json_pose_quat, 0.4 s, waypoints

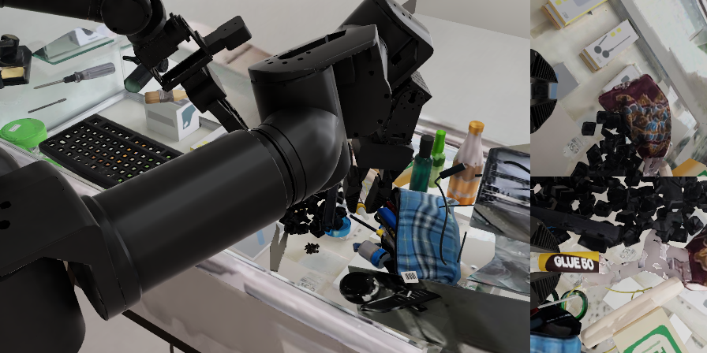R 588 -235 32, -3 16 -99, 63 -76 -15, 19. L 646 47 41, 41 -35 -84, -66 -75 -1, 16. Camera -152 -551 667, 67 45 -59, 56 -83 0
{"right": {"position": [0.588, -0.235, 0.032], "rotation": [0.082, -0.939, -0.335, -0.014], "gripper": 0.019}, "left": {"position": [0.646, 0.047, 0.041], "rotation": [0.096, 0.899, -0.337, 0.263], "gripper": 0.016}}

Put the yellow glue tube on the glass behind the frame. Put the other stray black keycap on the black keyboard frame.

{"right": {"position": [0.600, -0.203, 0.073], "rotation": [0.089, -0.950, -0.298, -0.030], "gripper": 0.000}, "left": {"position": [0.596, 0.095, 0.062], "rotation": [0.101, 0.897, -0.338, 0.266], "gripper": 0.000}}
